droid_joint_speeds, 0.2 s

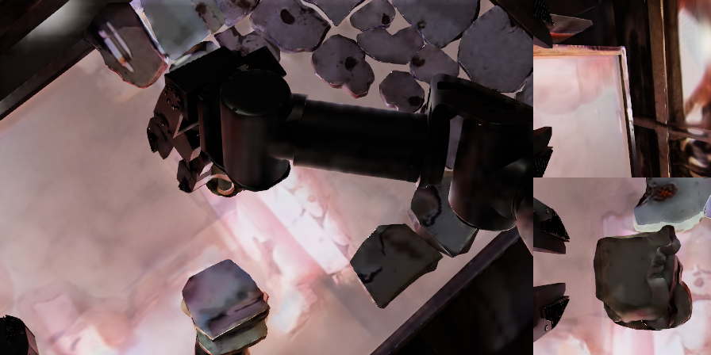R joints -44 -25 54 -79 -158 -41 -67, 515 -119 75, 10 25 -96, -99 9 -8, 34. L joints 9 12 1 -125 11 54 -5, 487 228 149, 81 -13 -57, -16 -99 1, 82. Camera 157 14 1157, 23 -20 -95, -65 -76 0

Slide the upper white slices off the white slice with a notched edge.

[0.06, 0.07, 0.00, 0.29, -0.04, 0.23, 0.17, 0.60, 0.00, 0.00, 0.00, 0.00, 0.00, 0.00, 0.00, 0.00]
